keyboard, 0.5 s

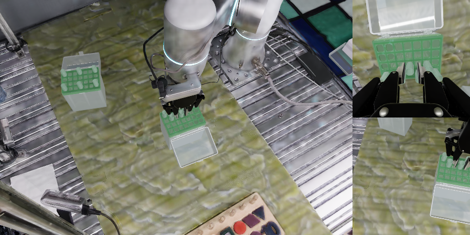R 36 853 427, 0 100 -1, -95 0 -30, 22. Camera 1008, 2 90 43, 100 -2 0

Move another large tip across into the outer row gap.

> r1 x22
